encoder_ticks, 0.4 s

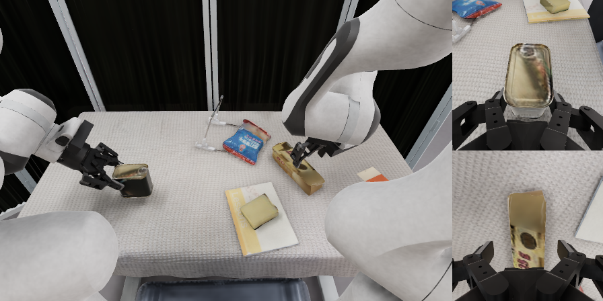R joints -43 5 42 -157 10 169 97, 433 -251 88, 16 9 -98, -46 89 1, 85. L joints 12 10 13 -146 -51 120 110, 369 284 95, 1 -71 -71, -100 -2 0, 53. Camera -141 -16 669, 73 1 -69, 0 -100 -2
1560,2106,2522,262,2162,3976,3147,85,2185,2161,2197,384,1466,3417,3304,53

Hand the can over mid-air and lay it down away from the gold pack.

1558,2107,2524,254,2157,3984,3152,85,2183,2153,2195,376,1467,3421,3300,30
